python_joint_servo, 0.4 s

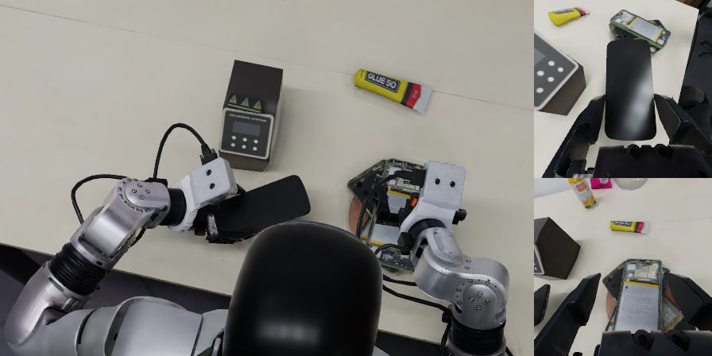R joints -20 -21 -5 -40 96 71 -68, 298 -101 101, 79 24 -56, 14 -97 -21, 81. L joints 1 54 7 -38 -36 51 -48, 217 113 74, 31 -75 -58, -88 -46 13, 63. Camera -68 12 955, 36 9 -93, 23 -97 0
right.servo_j([-0.358, -0.366, -0.093, -0.692, 1.669, 1.245, -1.181])
right.gripper.move(0.081)
left.servo_j([0.010, 0.948, 0.117, -0.671, -0.631, 0.884, -0.845])
left.gripper.move(0.063)

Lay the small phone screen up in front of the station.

right.servo_j([-0.398, -0.309, 0.071, -0.612, 1.647, 1.205, -1.470])
right.gripper.move(0.082)
left.servo_j([-0.075, 0.982, -0.035, -0.686, -0.544, 0.991, -0.736])
left.gripper.move(0.023)
